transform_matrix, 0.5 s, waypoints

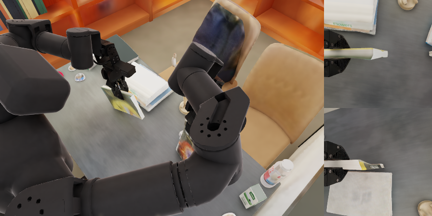R 439 -171 225, -18 -9 -98, 97 -19 -16, 14. L 359 177 158, 2 -25 -97, -98 -20 3, 19. Camera 90 -401 981, 36 42 -83, 76 -65 0
right matrix: 0.176 0.968 -0.178 0.439 0.977 -0.194 -0.087 -0.171 -0.119 -0.158 -0.980 0.225; gripper: 0.014
left matrix: 0.203 -0.979 0.018 0.359 -0.948 -0.201 -0.247 0.177 0.246 0.033 -0.969 0.158; gripper: 0.019

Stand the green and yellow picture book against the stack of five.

right matrix: 0.177 0.968 -0.175 0.443 0.977 -0.195 -0.089 -0.172 -0.120 -0.155 -0.981 0.225; gripper: 0.000
left matrix: 0.194 -0.981 0.014 0.359 -0.941 -0.190 -0.278 0.164 0.276 0.041 -0.960 0.152; gripper: 0.000
